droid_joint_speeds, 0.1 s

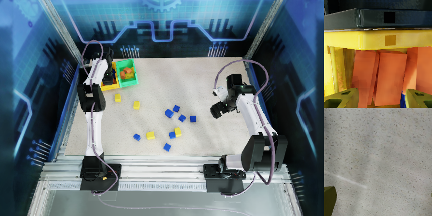R joints -1 78 64 -61 1 -29, 279 -311 150, 24 -1 -97, 46 -88 12, 88. L joints 0 148 140 -70 -16 -103, 546 346 63, 20 28 -94, 95 20 26, 40. Camera -159 -27 943, 49 3 -87, 1 -100 -3

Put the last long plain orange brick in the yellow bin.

[0.00, 0.00, 0.00, 0.00, 0.00, 0.00, 0.05, 0.00, -0.13, 0.15, -0.15, 0.02, -0.03, 0.56]
